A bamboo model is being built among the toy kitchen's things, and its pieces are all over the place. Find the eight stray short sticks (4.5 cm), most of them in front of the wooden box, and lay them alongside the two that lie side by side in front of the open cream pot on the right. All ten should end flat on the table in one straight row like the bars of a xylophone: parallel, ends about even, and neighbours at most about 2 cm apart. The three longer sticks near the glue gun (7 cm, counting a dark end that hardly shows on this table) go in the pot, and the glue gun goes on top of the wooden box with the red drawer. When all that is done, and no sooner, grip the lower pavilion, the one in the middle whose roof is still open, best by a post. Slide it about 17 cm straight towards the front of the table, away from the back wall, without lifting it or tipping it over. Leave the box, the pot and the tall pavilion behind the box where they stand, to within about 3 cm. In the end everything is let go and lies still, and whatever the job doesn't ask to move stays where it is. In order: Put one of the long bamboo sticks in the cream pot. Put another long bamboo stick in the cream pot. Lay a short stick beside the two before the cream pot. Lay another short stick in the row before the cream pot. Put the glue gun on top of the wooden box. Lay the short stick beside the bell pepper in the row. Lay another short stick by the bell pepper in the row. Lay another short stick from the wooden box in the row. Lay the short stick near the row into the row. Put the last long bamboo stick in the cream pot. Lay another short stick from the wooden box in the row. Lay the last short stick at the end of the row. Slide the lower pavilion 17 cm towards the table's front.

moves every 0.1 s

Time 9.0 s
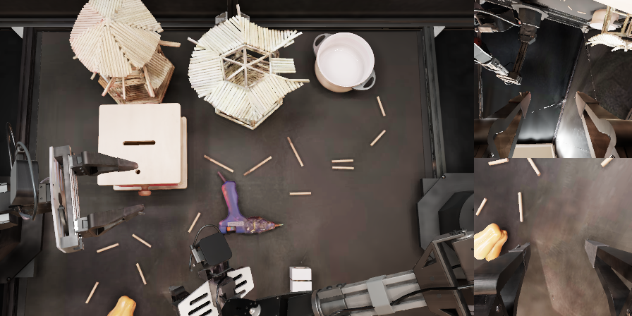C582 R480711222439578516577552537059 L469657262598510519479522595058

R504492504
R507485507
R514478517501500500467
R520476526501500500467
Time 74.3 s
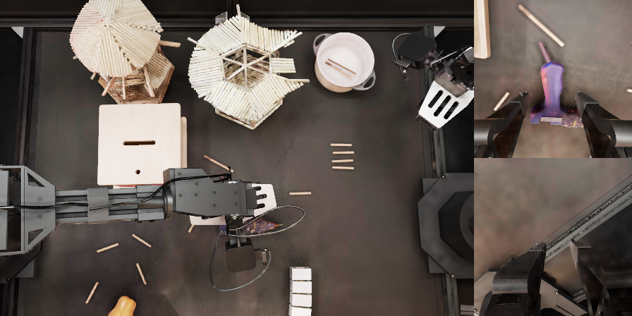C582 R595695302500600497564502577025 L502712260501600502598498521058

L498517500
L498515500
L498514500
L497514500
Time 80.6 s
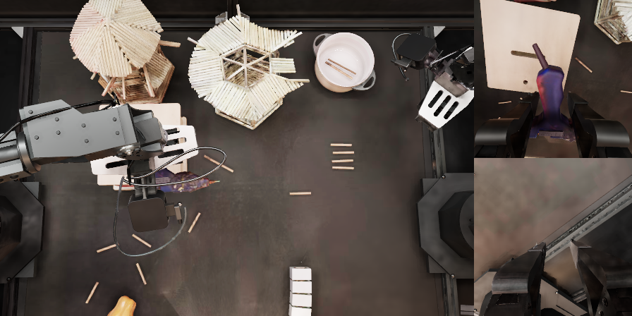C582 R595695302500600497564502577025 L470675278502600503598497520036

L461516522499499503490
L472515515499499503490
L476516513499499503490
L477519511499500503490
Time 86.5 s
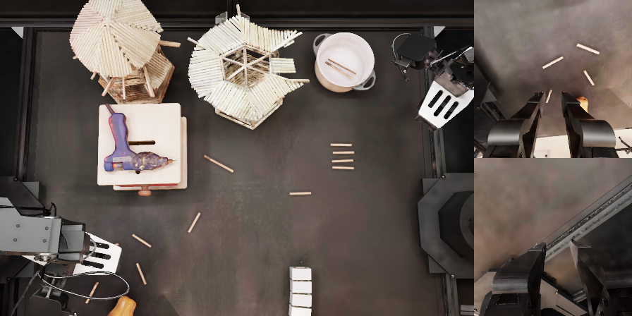C582 R595695302500600498564502577025 L440698233496598481598500479020

L493521473492515503500
L493520477492515503500
L494518483493513503500
L496516486495511503500
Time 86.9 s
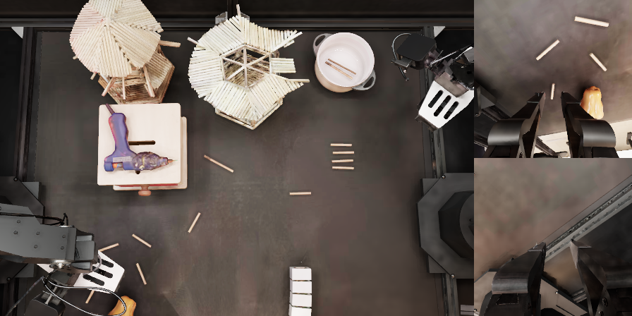C582 R595695302500600498564502577025 L439705227490596474593499462020

L496511491497507503500
L496510492498505502500
L497510494498504502500
L497510493498504502500
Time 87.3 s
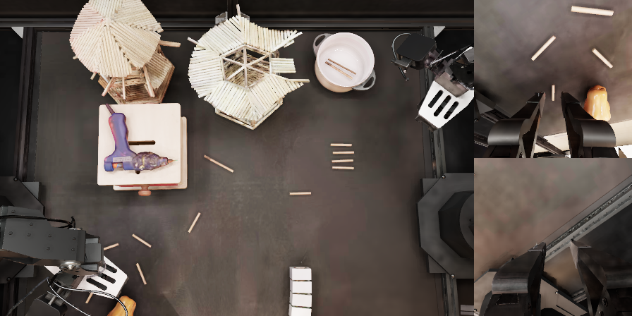C582 R595695302500600498564502577025 L438708224487595472590500457020

L497507496499502502500
L497507496
L497508496
L496509496
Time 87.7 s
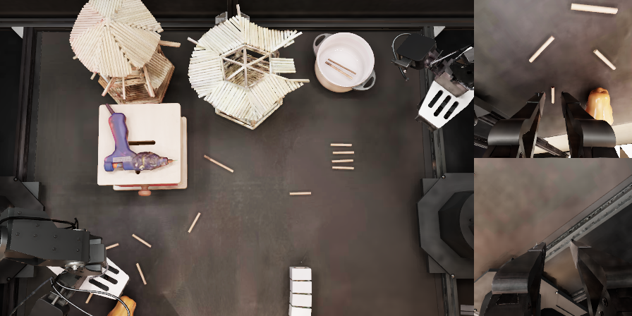C582 R595695302500600498564502577025 L438710224486595471590500456020

L497509497499502501500
L497506497
L497504498
L497502498
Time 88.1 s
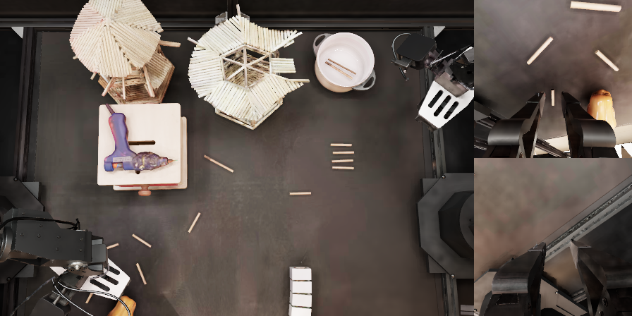C582 R595695302500600498564502577025 L438712223486594471589500455020

L497502498
L497502498
L497501498
L498501499
L498500499
L498500499
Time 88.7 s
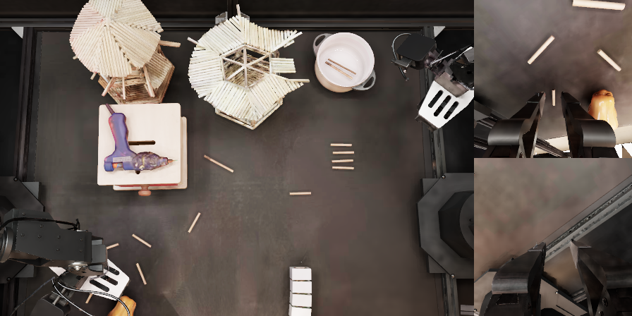C582 R595695302500600498564502577025 L438712223485594471589500455020

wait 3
L499501498
L498503496
L497503494
L497503494
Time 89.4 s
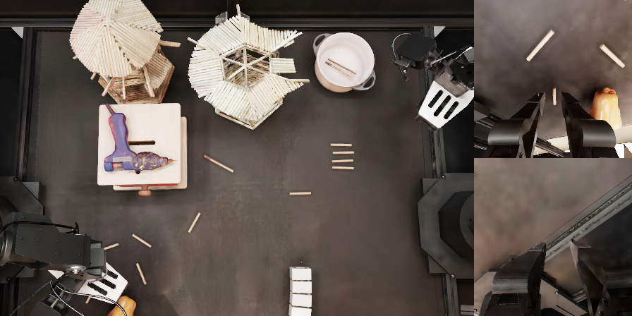C582 R595695302500600498564502577025 L437713222485594471589500454020

L497504493
L498504494
L498504494
L497504494
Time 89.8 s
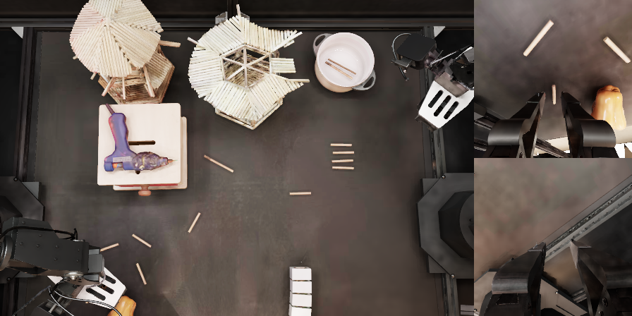C582 R595695302500600498564502577025 L436714219485594471589500454020

L497504495
L497504494
L497504494
L497504495
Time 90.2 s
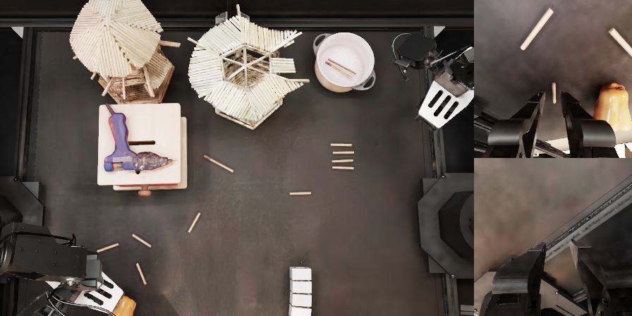C582 R595695302500600498564502577025 L435715217485594471589500454020

L497504495
L498504494
L497504494
L499504497
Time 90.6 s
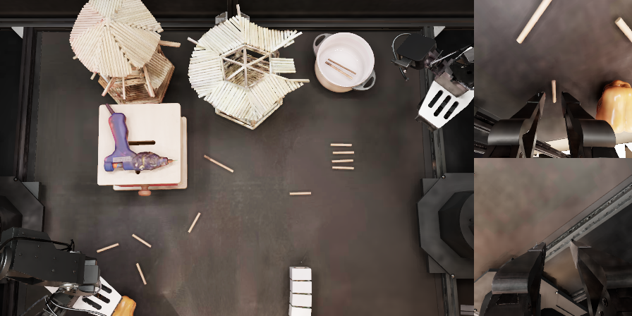C582 R595695302500600498564502577025 L434717215485594471589500454020

L500504499
L500504500
L500504500
L500503500
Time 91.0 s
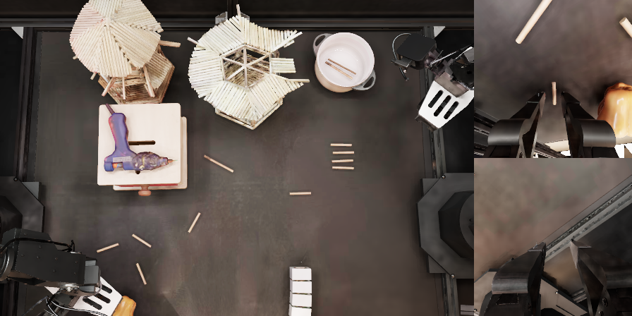C582 R595695302500600498564502577025 L433718215485594470589500454020

L500502500
hold
hold
L500500500
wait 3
L500501500
hold
L500501500500500500481
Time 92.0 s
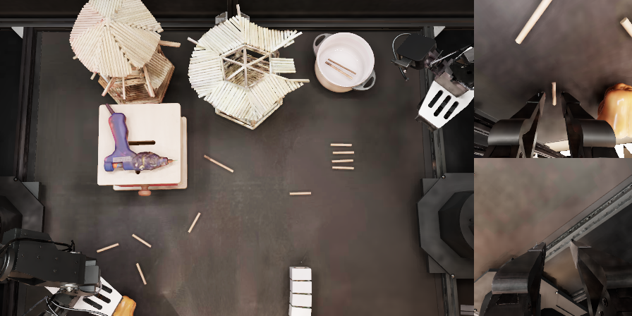C582 R595695302500600498564502577025 L433718215485594470589500455014

L500501500500500500481
L500500501500500500492
hold
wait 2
L500494501
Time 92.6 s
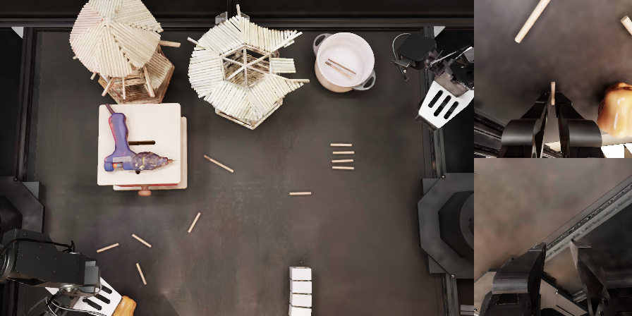C582 R595695302500600498564502577025 L433718215484594470589500454003

L500488501
L501476501
L503468500
L506475499
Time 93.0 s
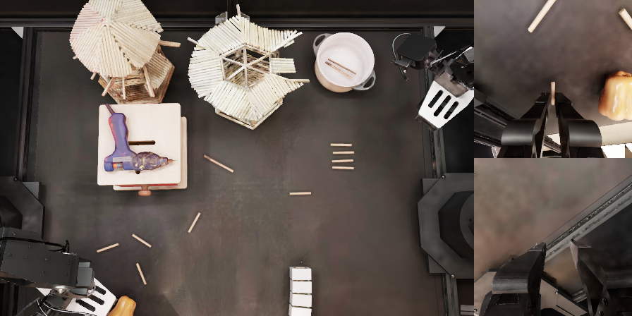C582 R595695302500600498564502577025 L432712215483594471589502454003

L506485499
L506493499
L507494499
L507495499
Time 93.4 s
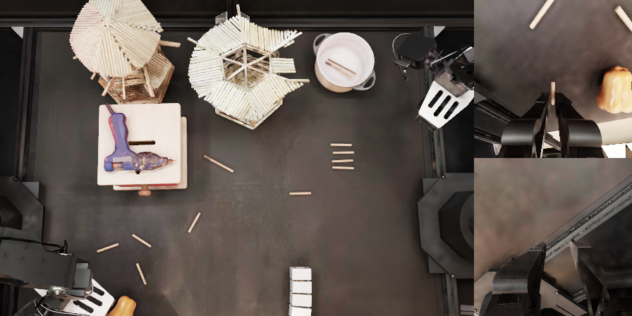C582 R595695302500600498564502577025 L432710215483594471589502454003

L507495499
L505496499
L503497500
L502498500
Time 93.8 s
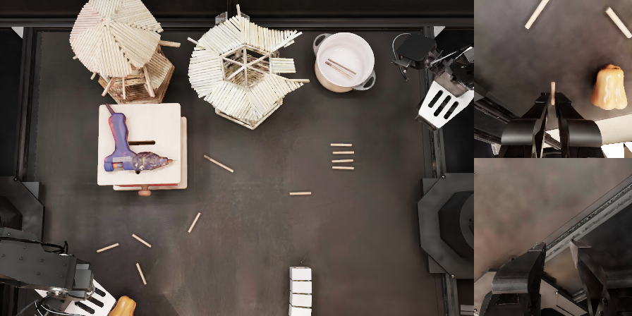C582 R595695302500600498564502577025 L433709215484594471589500454003

hold
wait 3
L510497504500497500498
L520493509499494500498
L531493514499488501498
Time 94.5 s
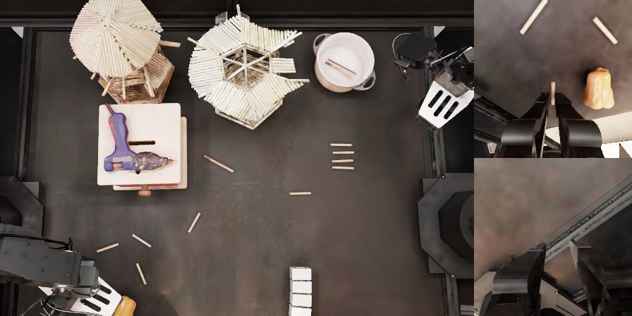C582 R595695302500600498564502577025 L438707217486594469591500458003

L536496517499485502498
L534498516498485501498
L534498516498485501498
L536498516498485501498
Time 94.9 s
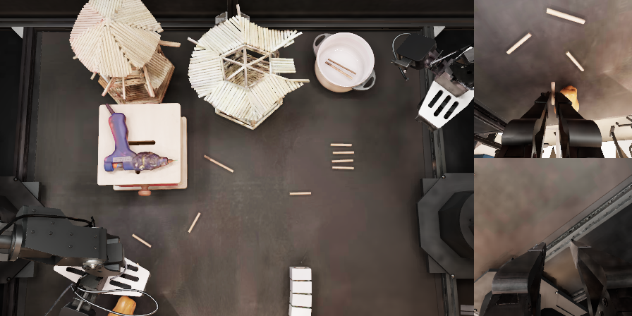C582 R595695302500600498564502577025 L450706222491594466597500475003

L537498516498485501498
L538499516498485500498
L538499517498484500498
L538499517498485500498
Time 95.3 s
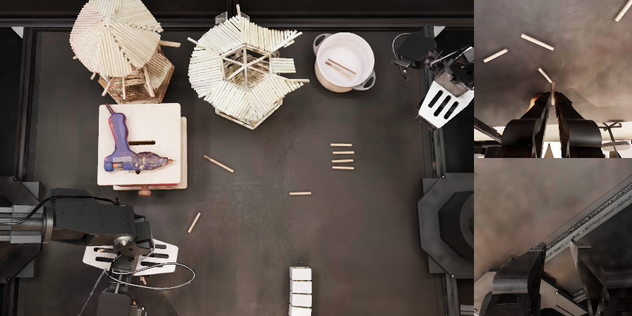C582 R595695302500600498564502577025 L462705228497593463600500493003

L539499518498485500498
L540499517498485500498
L539499517498485500498
L539499517498485499498
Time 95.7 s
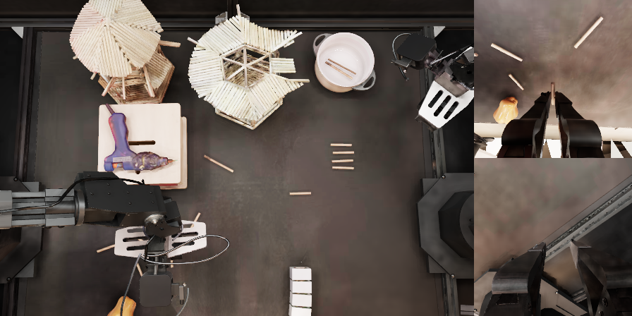C582 R595695302500600498564502577025 L476705234504592461599501511003

L540499517498484499498
L540499518498484499498
L540498518498485499498
L541498518498485498498
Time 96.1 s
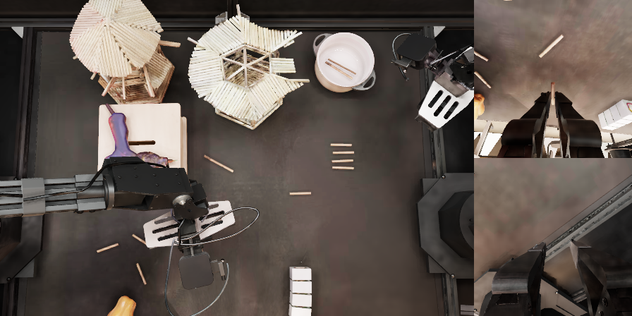C582 R595695302500600498564502577025 L489706240511591461596501530003

L540497518498485498498
L540497518498485498498
L541497519498485498498
L540497518498485497498
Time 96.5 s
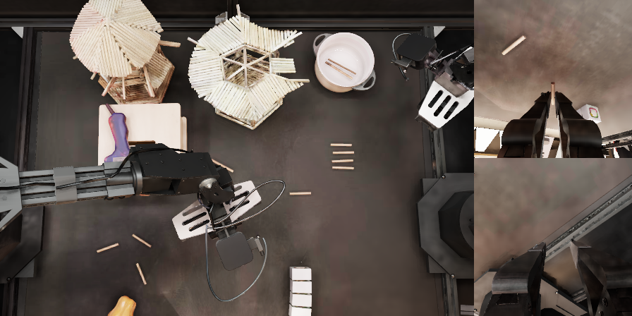C582 R595695302500600498564502577025 L501706246518590461589502546003

L541496519499485497498
L542496519499484497498
L541496519499485497498
L541495520499485497498
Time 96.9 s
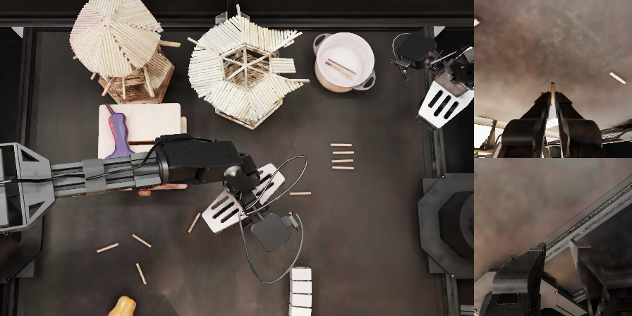C582 R595695302500600498564502577025 L515707252526590464578502562003

L542495520500485497498
L541495520500485496498
L541495519500485496498
L542495521500485496498
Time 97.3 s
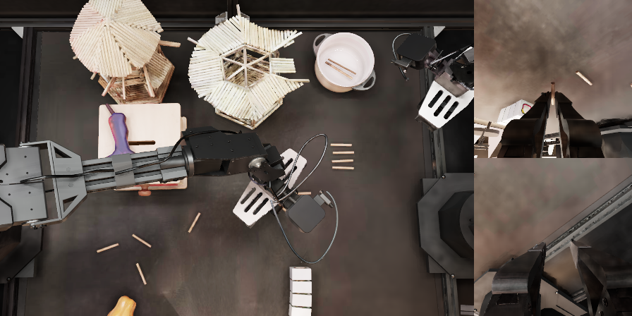C582 R595695302500600498564502577025 L528708258533589469565502576003

L541494520500486496498
L541494520500484495498
L542494521500482495498
L533492516500486495498
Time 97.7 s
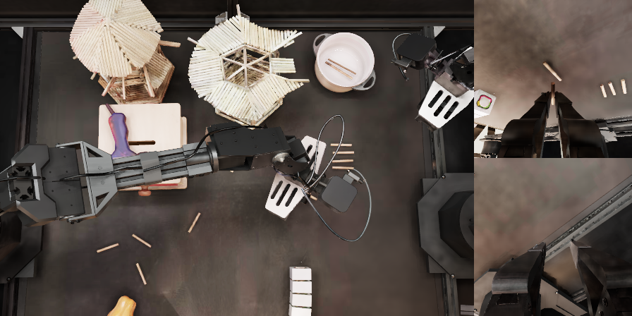C582 R595695302500600498564502577025 L540710264540588475548502587003

L529492514501486495498
L530492515501482495498
L530493514501479494498
L528492511501479494498
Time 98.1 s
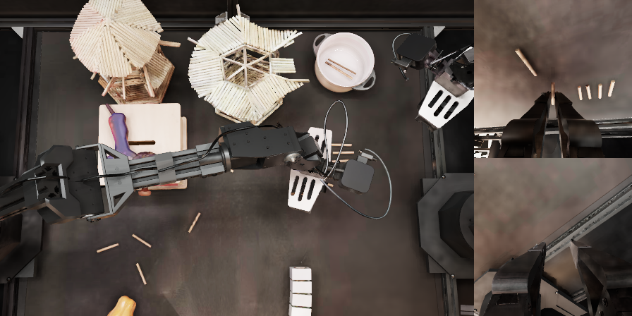C582 R595695302500600498564502577025 L548712270546587486525502597003

L525491507502480494498
L523490504502481493498
L517488502503488494498
L515488502503493494498
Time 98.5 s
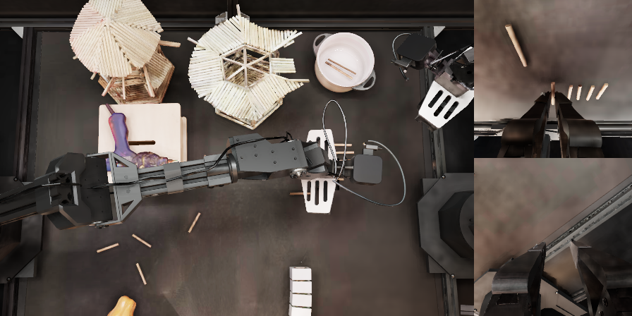C582 R595695302500600498564502577025 L553714272550586497504501600003

L514489503502495495498
L514489503502495495498
L513489502502498496498
L511490501502500496498
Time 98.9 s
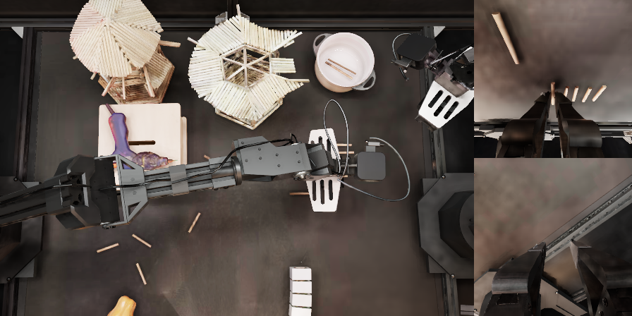C582 R595695302500600498564502577025 L556716273551586500499500600003

L510491500501500496498
L509490500501500496498
L508489500501500496498
L507488499501501497498
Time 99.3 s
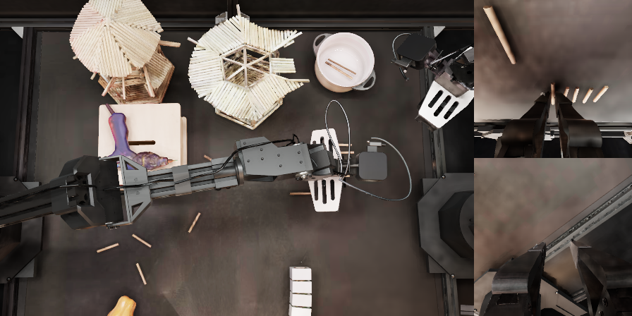C582 R595695302500600498564502577025 L557717273552585500499500600003

L506489499
L505489499
L504489499501500497498
L505489500501500497498
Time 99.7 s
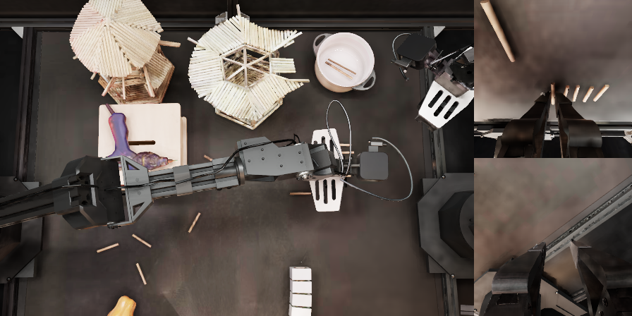C582 R595695302500600498564502577025 L558717274552585500499500600003

L504489499
L503490499
L502491499
L502491499
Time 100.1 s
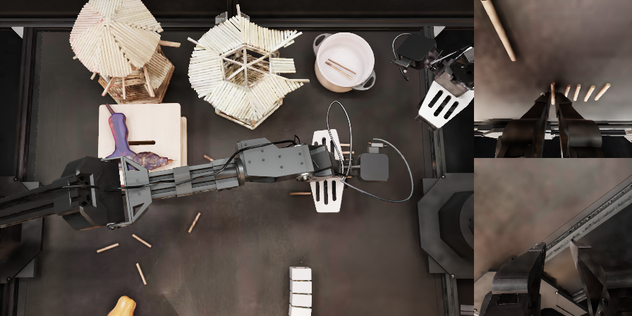C582 R595695302500600498564502577025 L558717273553585501499500600003

L502490500
L501492500
L501493501
L501496501
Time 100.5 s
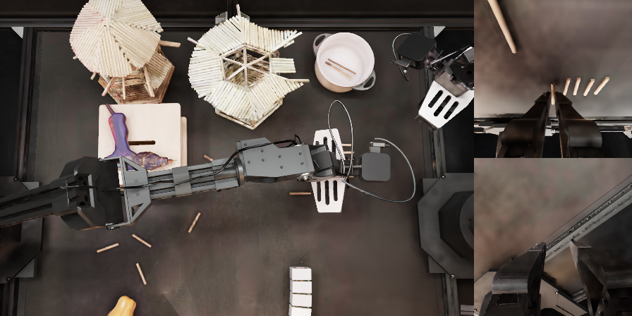C582 R595695302500600498564502577025 L558715273554584501499500600003

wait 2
L501500500
L501502500
L501504500
L501507500
L500509499
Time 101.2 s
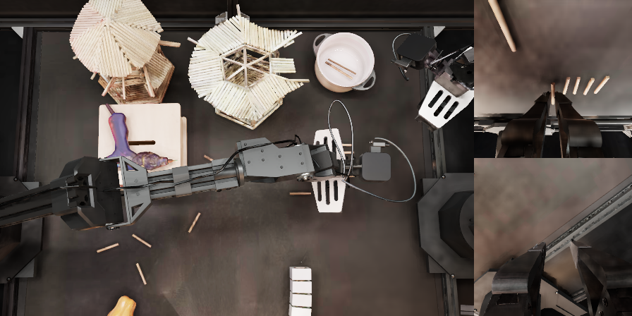C582 R595695302500600498564502577025 L559714273555584501499499600003

L499512499
L499514499
L497515499
L497515499
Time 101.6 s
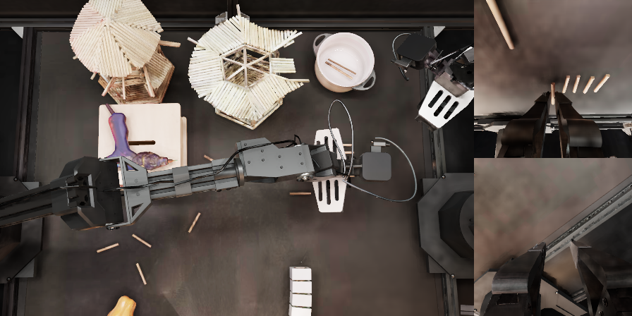C582 R595695302500600498564502577025 L559714273556583501499499600003

L497515499
L496515499
L497514499
L496515499
L497514499
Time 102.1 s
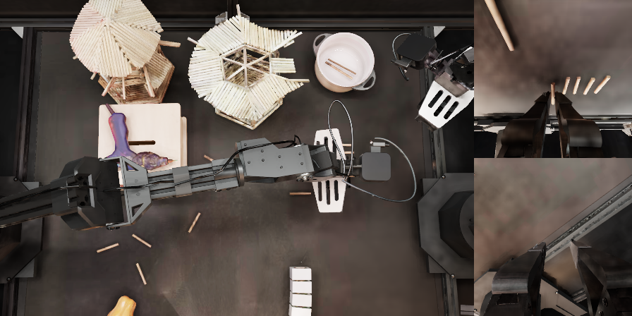C582 R595695302500600498564502577025 L559715273555583501499499600003

L497512499
L498510499
L499504500
L499504499
L500500500
